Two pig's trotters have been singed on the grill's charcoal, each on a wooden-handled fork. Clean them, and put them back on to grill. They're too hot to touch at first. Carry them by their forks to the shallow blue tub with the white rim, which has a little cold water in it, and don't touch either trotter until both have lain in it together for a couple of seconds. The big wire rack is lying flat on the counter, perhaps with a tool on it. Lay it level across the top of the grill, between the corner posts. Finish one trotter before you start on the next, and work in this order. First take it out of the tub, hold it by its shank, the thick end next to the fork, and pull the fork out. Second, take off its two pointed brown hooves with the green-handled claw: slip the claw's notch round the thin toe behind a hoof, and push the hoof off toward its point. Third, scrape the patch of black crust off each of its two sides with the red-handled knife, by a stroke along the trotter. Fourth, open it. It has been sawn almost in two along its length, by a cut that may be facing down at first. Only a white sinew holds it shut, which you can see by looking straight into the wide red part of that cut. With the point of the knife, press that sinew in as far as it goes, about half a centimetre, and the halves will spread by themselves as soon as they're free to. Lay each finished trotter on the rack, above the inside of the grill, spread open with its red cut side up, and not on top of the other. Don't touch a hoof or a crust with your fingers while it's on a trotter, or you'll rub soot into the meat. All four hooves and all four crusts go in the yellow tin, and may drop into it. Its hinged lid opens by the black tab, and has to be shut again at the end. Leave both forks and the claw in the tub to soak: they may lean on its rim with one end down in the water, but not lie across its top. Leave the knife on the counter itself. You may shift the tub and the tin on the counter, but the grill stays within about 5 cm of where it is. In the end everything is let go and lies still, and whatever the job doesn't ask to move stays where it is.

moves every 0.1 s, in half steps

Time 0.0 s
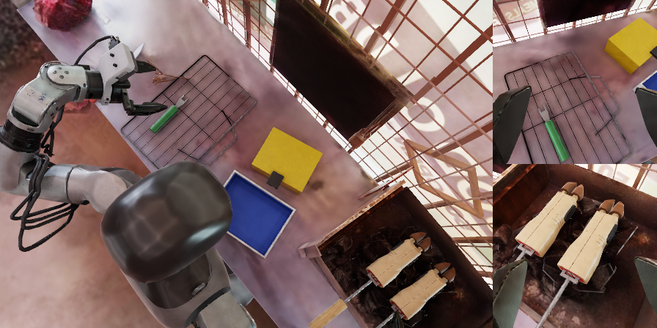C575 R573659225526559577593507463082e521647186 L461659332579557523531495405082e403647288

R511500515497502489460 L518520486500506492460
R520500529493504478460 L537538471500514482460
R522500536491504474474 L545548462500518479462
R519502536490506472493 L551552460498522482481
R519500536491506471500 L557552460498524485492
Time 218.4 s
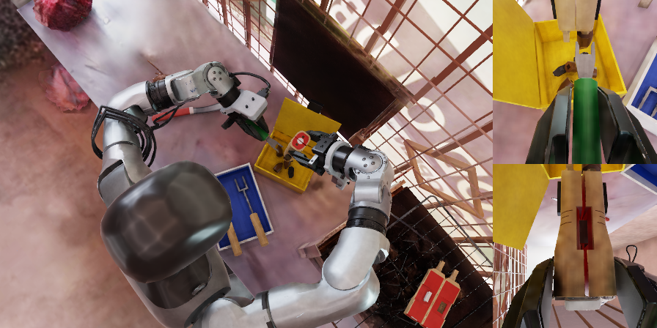C575 R527673307441565548437500422042e537629244 L513691317561560448436499424018e442667323

hold
L504498493
L512498487
L517500481
L521502476
L521502479
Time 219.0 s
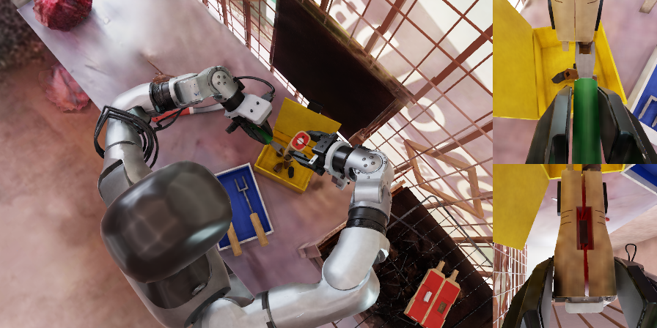C575 R527673307441565548437500423042e537629244 L515691314561560449436499423018e443667323

L523502477
L517500483
L508500491
L503508497
L501516499
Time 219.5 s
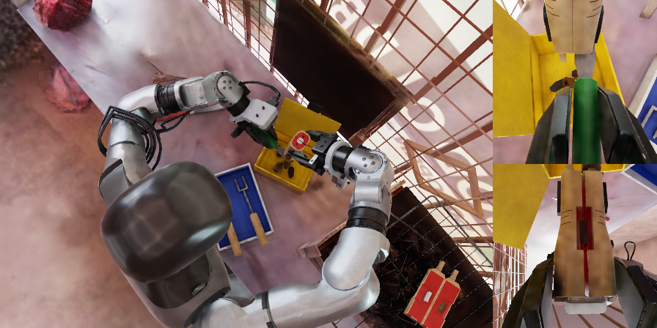C575 R527673308441565548437500422042e537629244 L518691312561560448436499423018e446668323

L501524499
L499528501
L499528501
L499532501
L485518514
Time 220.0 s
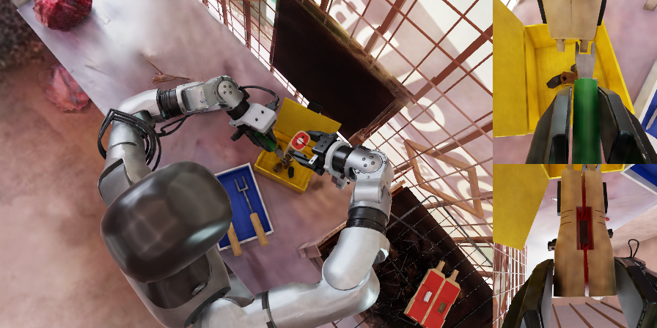C575 R527673307441565548437500422042e537629244 L517697312561560448436499423018e445670322

L473504524
L469494529
L480492520
L489470509
L493448505
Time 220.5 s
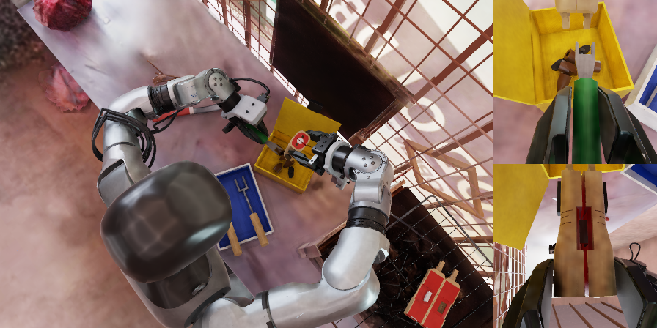C575 R527673307441565548437500422042e537629244 L513695317561561449436500423018e441668322

L496456502
L498478496
L498494496
L500496497
hold
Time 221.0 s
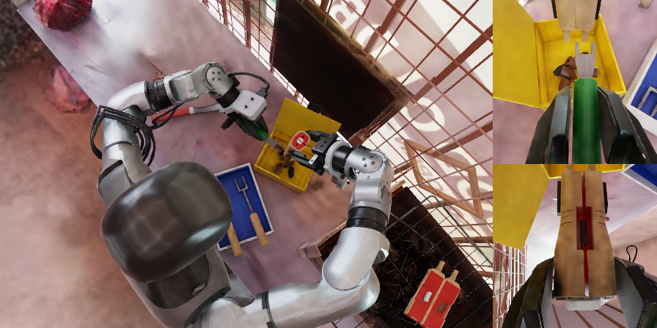C575 R527673307441565548437500422042e537629244 L512691317561560449436500423018e441666323

hold
L484498473500510503490
L467498447500522506490
L455496428500530506490
L469496448500522503490
L470496447499522504490
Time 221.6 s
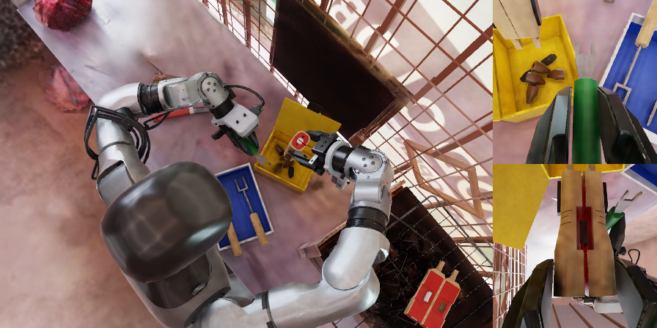C575 R527673307441565548437500422042e537629244 L507691308552563442427498432018e438665323

L465496440499526507490
L459500432499528510490
L456502429500530508490
L455506425500530506490
L453506426502530504490
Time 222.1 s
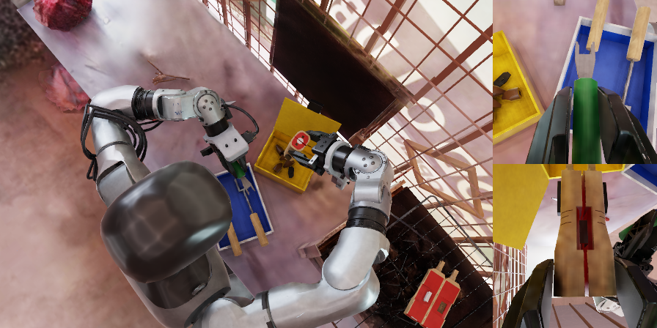C575 R527673307441565548437500422042e537629244 L498690293536565433414496450018e436663322

L472528432509526505490
L488550441517524505490
L497568446521522503490
L494552468514512505490
L497548479513508503490
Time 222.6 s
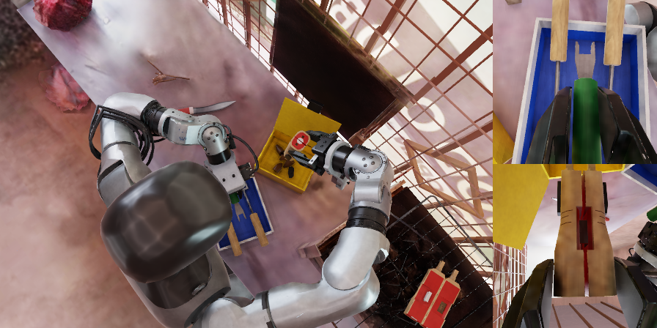C575 R527673307441565548437500422042e537629244 L496698281524572435407498464018e441667322

L502546486511506502490
L503548484510508501490
L501544487509506502490
L501530493507504501490
L501524496
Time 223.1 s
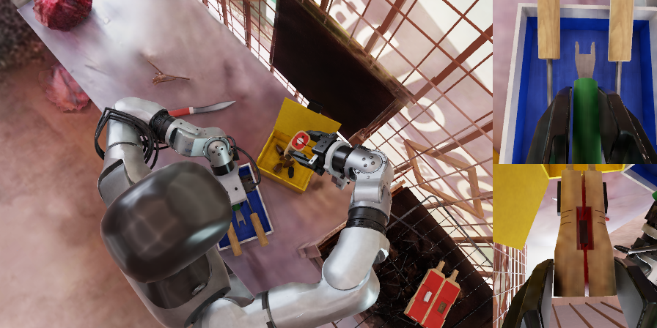C575 R527673307441565548437500422042e537629244 L496706279521576438405500468018e443670322

L501522499
L501522499
L500522497
L497524497
L498522496
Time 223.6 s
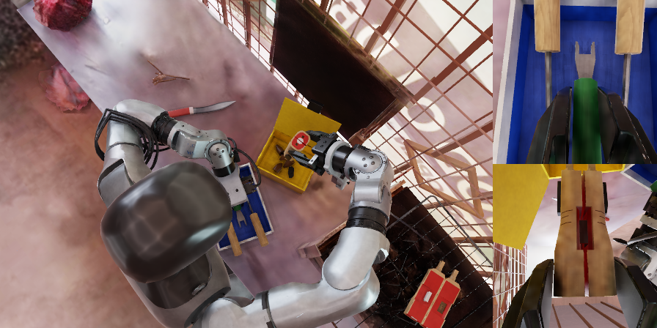C575 R527673307441565548437500422042e537629244 L497710279521577439405500468018e443671321

L498518496
L500512497
L497508497
L498506496
L498504496
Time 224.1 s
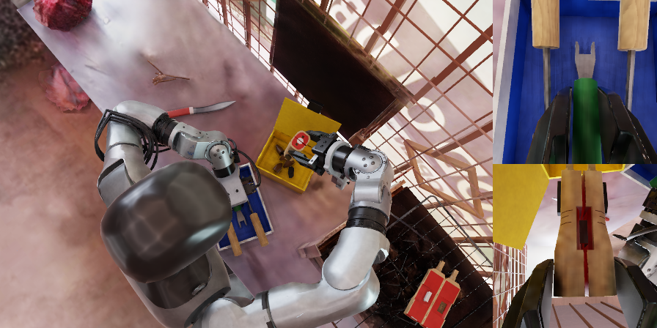C575 R527673307441565548437500422042e537629244 L497711279521577439405500468018e443672321

L498504496
L497504497
L497504497
L497504497
L497504497
L497504497
L497504497
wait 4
L501500499500500500514
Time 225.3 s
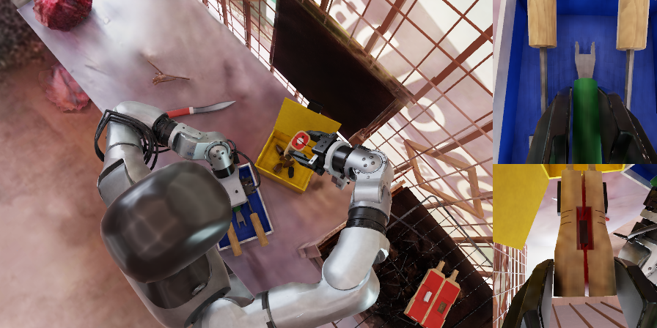C575 R527673307441565548437500422042e537629244 L496712279521577439405500468018e443672321

L501500499500500500513
L501500499500500500510
hold
hold
hold
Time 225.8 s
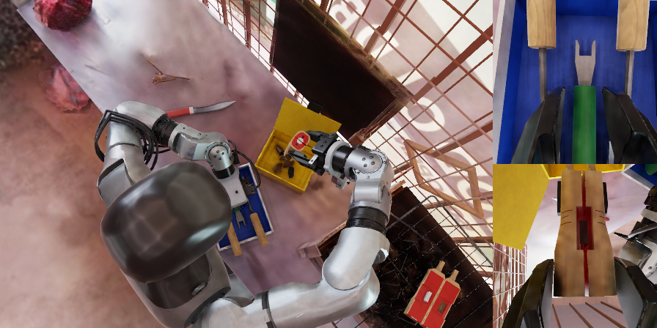C575 R527673307441565548437500422042e537629244 L496712279520577439405500468029e443672321

L500470506
L499440510500498500500
L504436514499486501511
L509450511497476503511
L518468516496464504507
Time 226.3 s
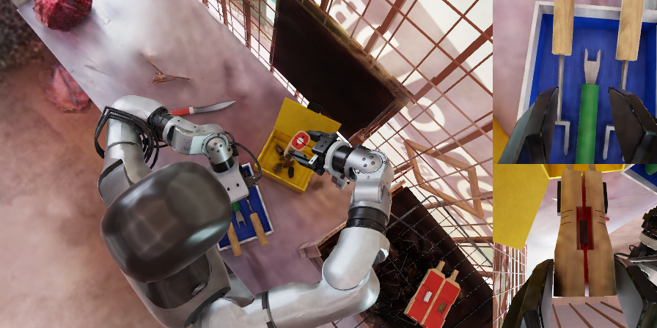C575 R527673307441565548437500422042e537629244 L498703281525577441408501462039e444669322

L524478521496458502500
L523484528494456500500
L520488534493454499500
L515488546491456495500
L510490552490456491500
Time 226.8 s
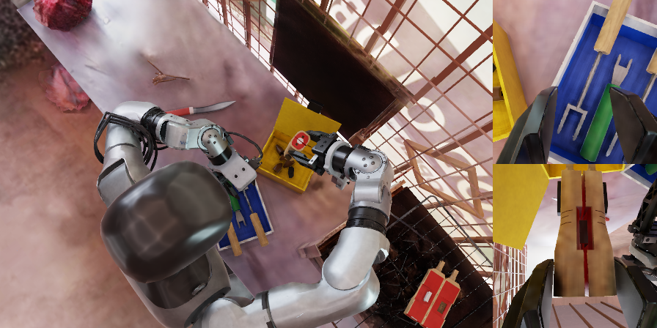C575 R527673307441565548437500422042e537629244 L502700287543575449424499435040e442672320

L505490566489458485500
L504488573490458481500
L498490584493460478500
L493490590493462475500e430486464
L494490573498474482500e452486476
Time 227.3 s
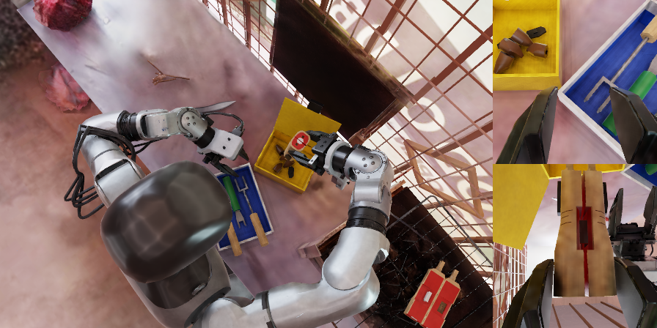C575 R527673307441565548437500422042e537629244 L500700303566564461450499413040e426673312

L489492570499476483500
L481496569495476485500
L472506574492472488500
L466504577497472492500
L455508572497472495500
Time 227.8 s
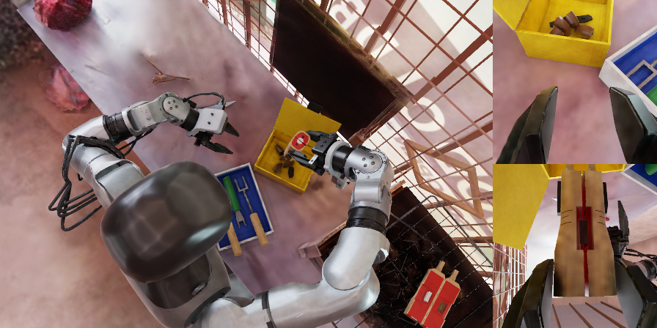C575 R527673307441565548437500422042e537629244 L495701317578556472467498406040e419672306

L446510573497472497500
L463506550499480499500
L457504545499480501500
L445504544499476504500
L431506554499470504500
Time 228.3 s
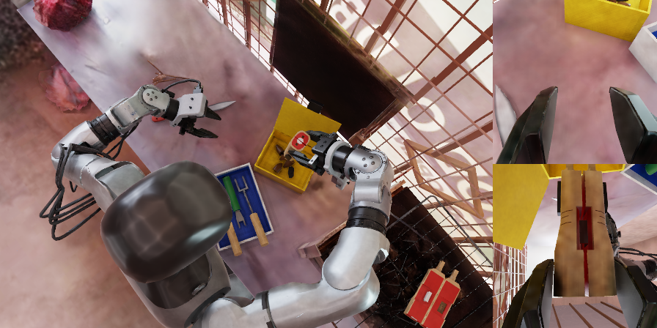C575 R527673307441565548437500422042e537629244 L484703328581557485485496401040e415672301

L428500554501470501500
L428498551501470501500
L429496547503472503500
L450496533503480503500
L455496527501482501500
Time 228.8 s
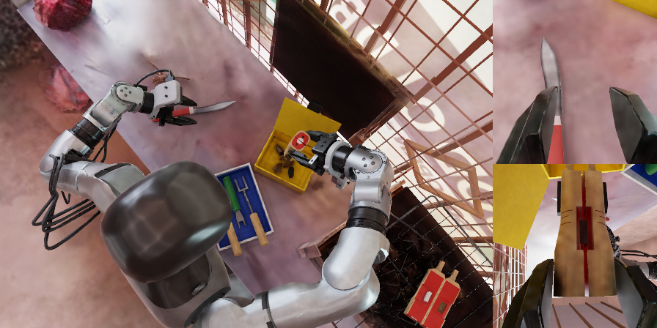C575 R527673307441565548437500422042e537629244 L471703337582558502504497400040e411670295

L459496522501484501500
L459498522501484501500
L466498518501488501500
L468498515501490501500
L472498513501492501500
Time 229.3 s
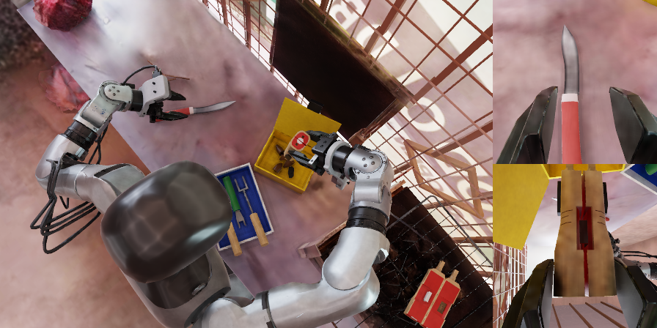C575 R527673307441565548437500422042e537629244 L466703340581558509512499401040e409670293

L475500510501492501500
L476500508500492503500
L475500507500492503500
L475500510500492503500
L481500507499494501500
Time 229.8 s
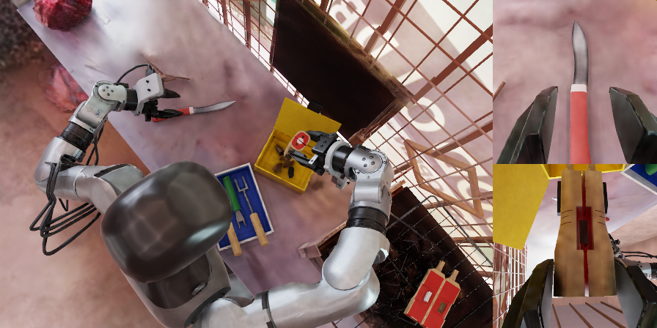C575 R527673307441565548437500422042e537629244 L462703342581557514518500402040e409670292

L486500504
L489500501
L492502500
L492502500
L492502500
L492500500
L492500500
L492500500
L492500500
L492500500
L492500500
L493500499
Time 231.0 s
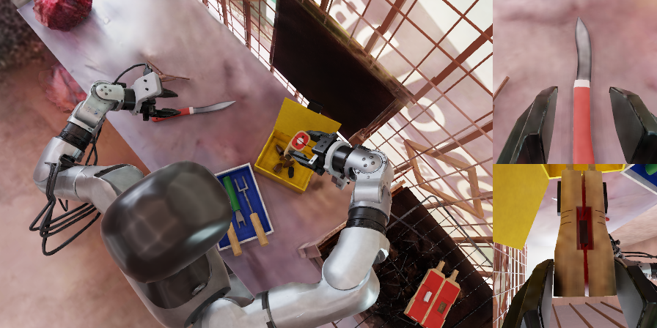C575 R527673307441565548437500422042e537629244 L461703343580558515519499402040e409669291

hold
hold
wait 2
L508518500
L516534501
L516538501
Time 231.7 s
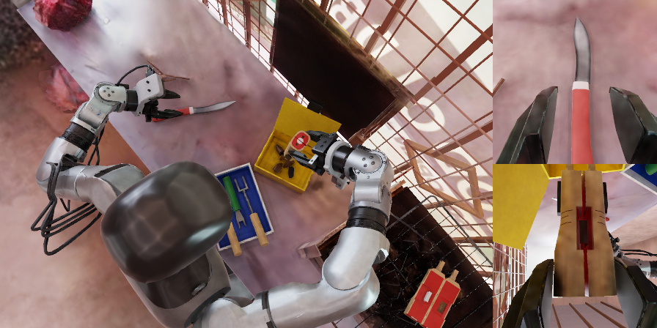C575 R527673307441565548437500422042e537629244 L462705343581557514518499402040e409671292

L508538500
L507532501
L507530501500498503500
L506522500
L506520500
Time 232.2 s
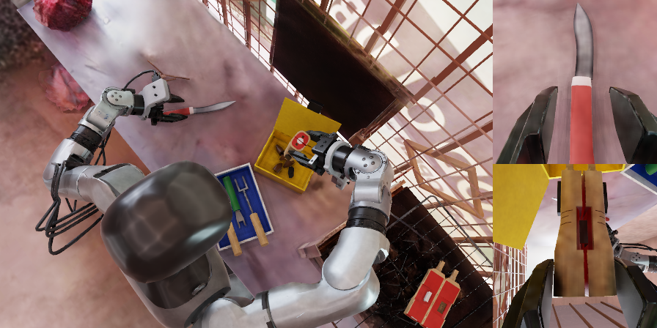C575 R527673307441565548437500422042e537629244 L464711343580558515519499402040e411673292

L507518501
L507520501
L506520500
L506520500
L504514501
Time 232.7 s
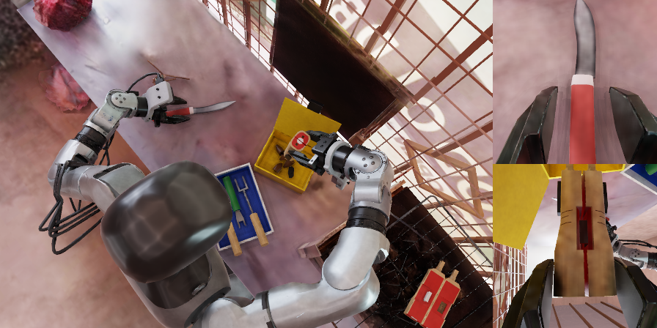C575 R527673307441565548437500422042e537629244 L465714343580558515519499402040e412675293

L503508500
L503504500501502501460
L503502500501502501460
L503502500500500500475
L503502500499500501483
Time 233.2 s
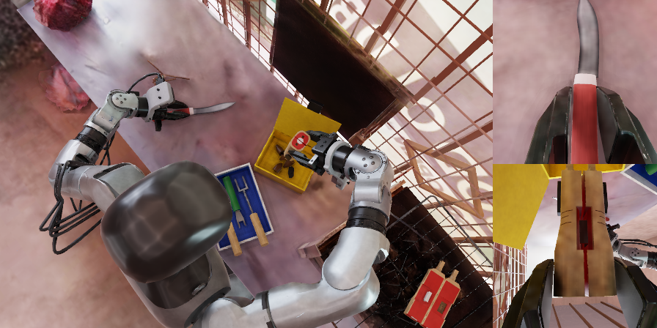C575 R527673307441565548437500422042e537629244 L465714343580558515519499402018e413675293

L503502500499500501483
L503504500500500503483
L501504499
hold
hold
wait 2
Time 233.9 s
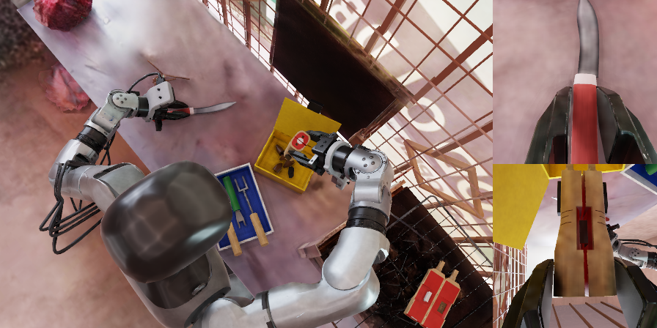C575 R527673307441565548437500422042e537629244 L465714343580559515519499402018e413675293

R495506493 L508474494499504499490
R489510485 L516446491497508497490
R485514481 L519428490497510495490
R482516478501498501490 L542426483495518490490
R480516480 L555436474491524489490
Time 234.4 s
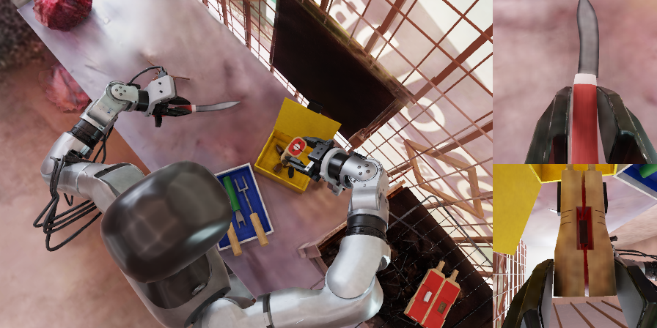C575 R525675305441564549436501423042e538628241 L469705341580559507512497401018e411671296

R482514481 L558446471488526489490
R488514487 L561448471488526489490
R493508493 L562450469487528491490
R497504497 L559454470488528492490
R497504497 L561460471490526491490
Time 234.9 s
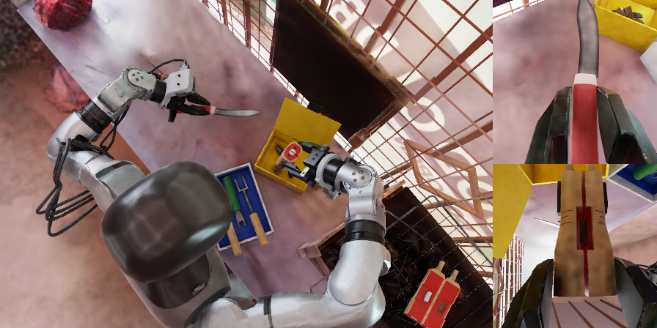C575 R523676303441564549437501423042e538628239 L482695335583555487491489401018e415668305

R499504499 L566462473492526491490
R499502499 L572462473495528490490
R500502497 L574470477501526493490
L575480479505522494490
Re495492506 L578484481508520494490
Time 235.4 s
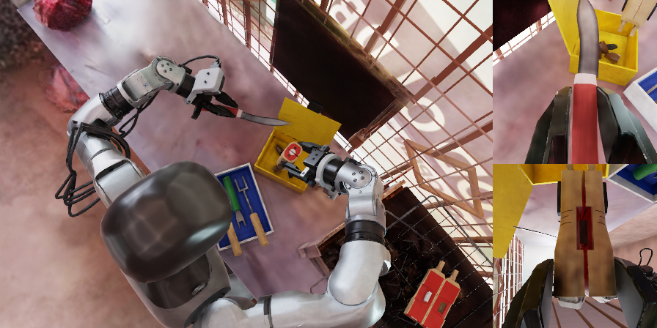C575 R523676303441564549437501423042e538628239 L497688331582550472473492404018e423667314

R499504499e495492506 L549492487505514497490
R499502499 L547496483509516502490
L558496480514520505490
L561492479516522503490
L548500476510522509490
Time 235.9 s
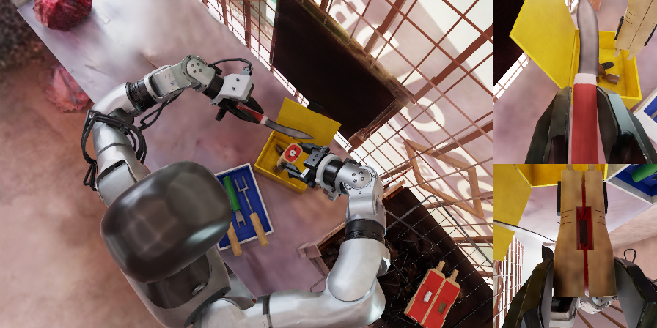C575 R524676302441564549437501422042e538627240 L511685325577553463457500410018e435666321

L540500474508522512490
L538494475506522511490
L525500484505516510490
L519498488503514508490
L518492489505512507490
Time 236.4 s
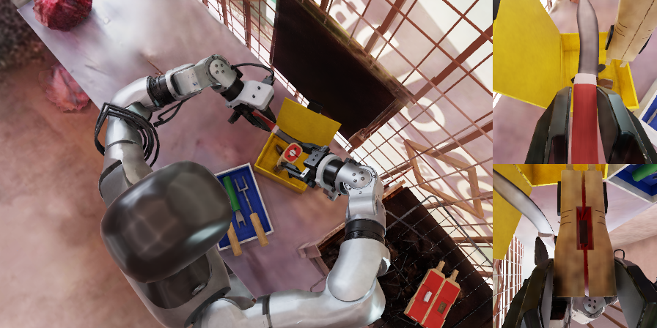C575 R524676302441564549437501422042e538627240 L517685321567559456446499416018e444665324

L521488489504512504490
L519490490503510503490
L518490492503510503490
L518488492503510503490
L517486493503510503490
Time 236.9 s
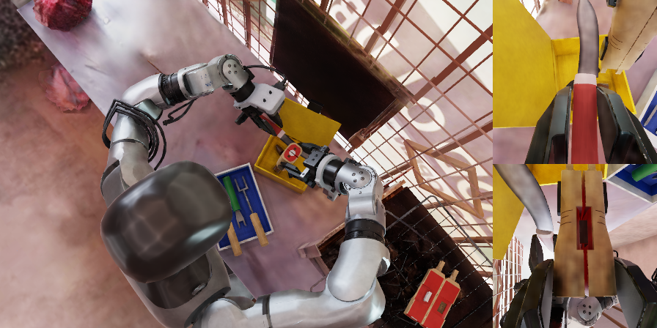C575 R523676302441564549437501422042e538627240 L520685317560563451438498421018e450663325

L515488495504508501490
L511488499
L508488500
L509486502
L509484502
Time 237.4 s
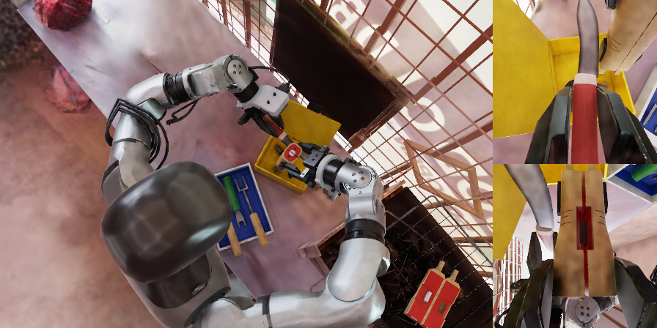C575 R523676302441564549437501422042e538627240 L521685317557565450437497423018e452663326

L509484502
L510482501
L510482501
L509482502
L509484502
L509484502
L509484502
L509484502
L509484502
L507488501
L504492501
L503494500
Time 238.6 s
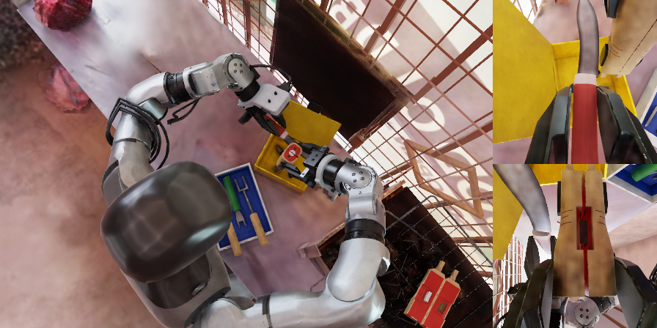C575 R523676302441564549437501422042e538627240 L522684317558565451436498423018e452662326

L501494501
L503494500
L503496500
L503496500
L501496501
L501496501
L501496501
L501496501
L501496501
L497492495497498497490
L492490488496496496490
L488488484494496495490
L488486481491498495490
L492498488496498496490
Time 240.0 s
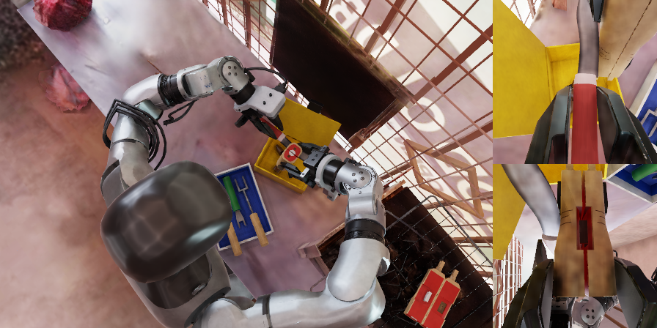C575 R523676302441564549437501422042e538627240 L520683315561562450438497421018e450663325

L497510495
L498518496
L498522496
L498526496
L497528497
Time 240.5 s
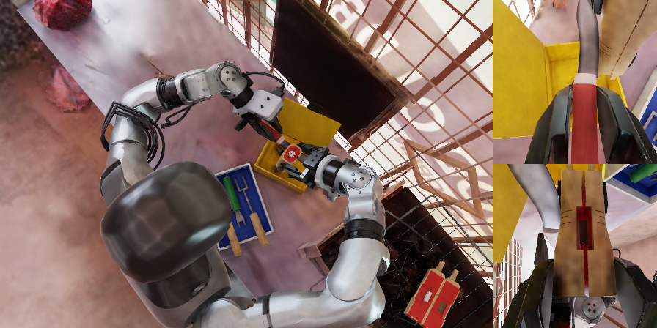C575 R523677302440565548437500422042e538627240 L520686315562561450438498421018e448665324

R500496503 L499532501
L500532503
L500530503
L500532506
R501480499 L502522504
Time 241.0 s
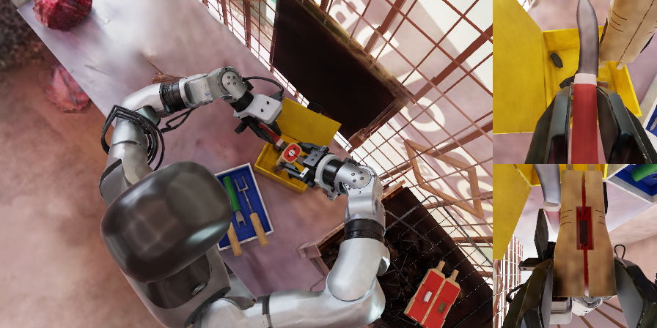C575 R523676303441564549437501422042e538626240 L520693315562561450439497421018e448668323

R503462497 L504512504
R503452497 L501504501
R503456497 L501502501
R516472515 L495498493
R535486533 L489498488
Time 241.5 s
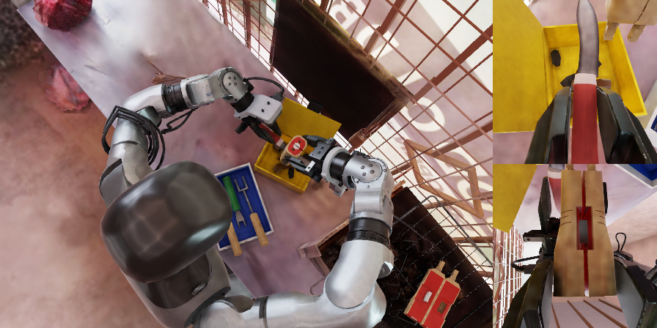C575 R525667304441564549438501422042e536623240 L520694315561561450438497421018e448669323

R544496547 L485496481
R548502548 L486492480
R535516533 L492476482
R524532518 L498464490
R511526502 L498472496
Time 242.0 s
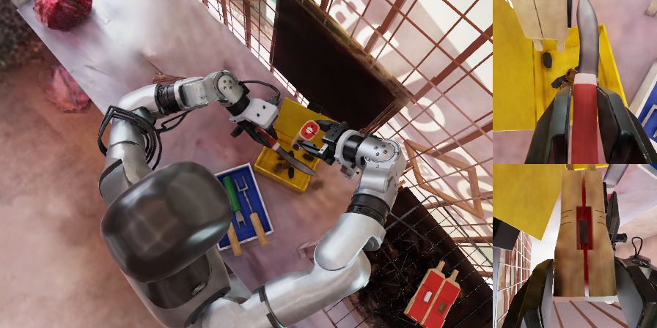C575 R531670312441564549437501422042e535631250 L518692313561562450438498421018e446668323

R503528500 L500472497
R501530499 L500474497
R501536499 L503470497
R503530497 L500478497
R505520497 L500480497
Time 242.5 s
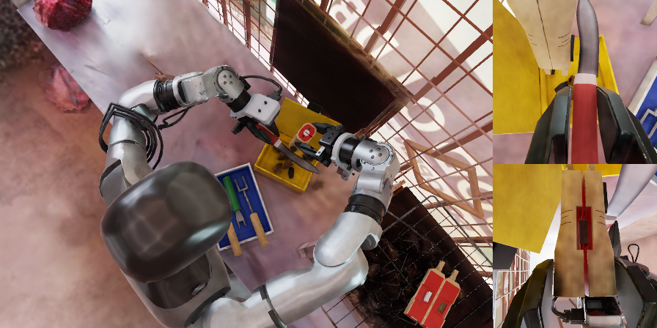C575 R531675313440563549437501422042e536635251 L518687313562561451439498421018e447666324

R505514497 L498482496
R504512496 L498478496
R502510494 L500480497
R502510494 L500478497
R502510494 L500484497
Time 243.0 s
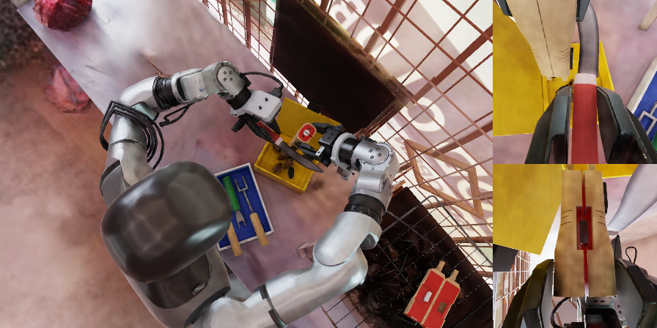C575 R531675313440563550437502422042e536635251 L519683313562561451439498421018e448664325

R504510496 L500490497
R505510494 L499494499
R505510494 L499496499
R505510494 L499496499
R504510496 L500496497
R502510494 L500496497
R502510494 L499496499
R502510494 L500496497
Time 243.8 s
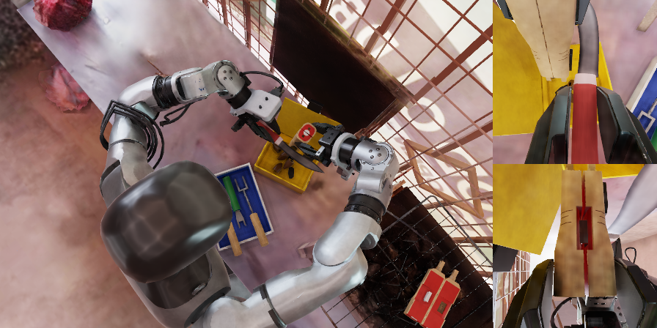C575 R531675313440563550437502422042e536635251 L518682313561562450439498421018e448664325

R505510494 L500496497
R505510494 L500496497
R505510494 L500496497
R502510494 L499496499
R502510494
R502510494
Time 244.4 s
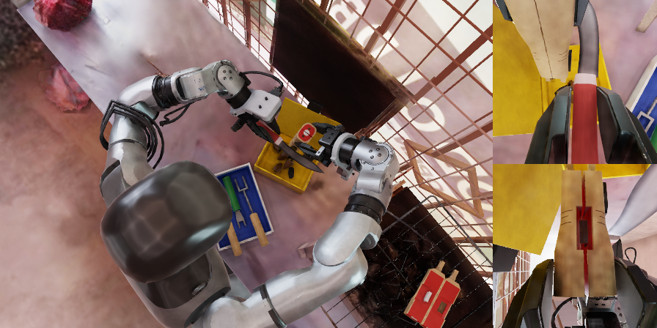C575 R531675313440563550437502422042e536635251 L518682313561561450438497421018e448663325

R504510496
R505510494
R504510496 L505498507501502499490
R502510494 L509496514503502500490
R502510494 L511498521506502502490
